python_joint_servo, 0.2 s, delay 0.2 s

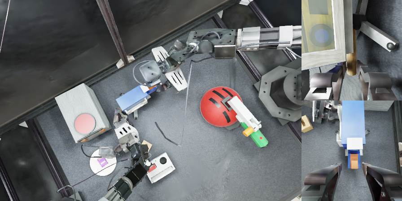R joints -40 15 8 28 45 -56, 266 -43 116, 0 53 -85, 100 2 1, 37. L joints 10 28 31 86 60 123, 260 117 39, 90 -5 -44, -44 1 -90, 16. Camera 131 52 753, 15 -8 -99, -51 -86 0
right.servo_j([-0.693, 0.269, 0.133, 0.492, 0.784, -0.982])
right.gripper.move(0.037)
left.servo_j([0.169, 0.486, 0.543, 1.498, 1.044, 2.149])
left.gripper.move(0.016)

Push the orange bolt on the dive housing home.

right.servo_j([-0.682, 0.285, 0.090, 0.480, 0.801, -0.969])
right.gripper.move(0.004)
left.servo_j([0.168, 0.486, 0.543, 1.503, 1.043, 2.147])
left.gripper.move(0.000)
